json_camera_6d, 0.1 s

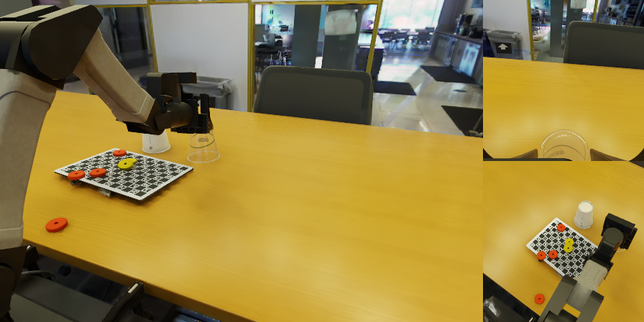R -116 -95 821, 34 -22 92, 94 8 -33, 61. Camera 377, 0 -89 -45
{"arm": {"position": [-0.116, -0.095, 0.821], "rotation": [-0.003, -0.972, -0.234, 0.942, 0.075, -0.328], "gripper": 0.061}}

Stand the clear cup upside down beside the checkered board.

{"arm": {"position": [-0.124, -0.108, 0.825], "rotation": [0.027, -0.941, -0.338, 0.955, 0.125, -0.271], "gripper": 0.059}}
